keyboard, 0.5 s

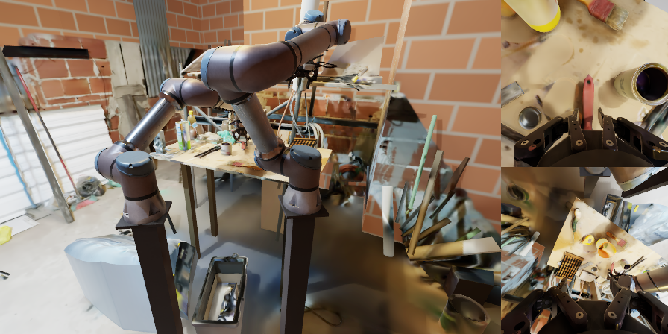R 227 102 1209, -6 88 48, -100 -3 -8, 87. L -54 487 1530, 0 100 0, -100 0 -5, 44. Camera 1443, 0 39 92, 100 1 0

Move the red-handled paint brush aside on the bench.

L> f9 x40
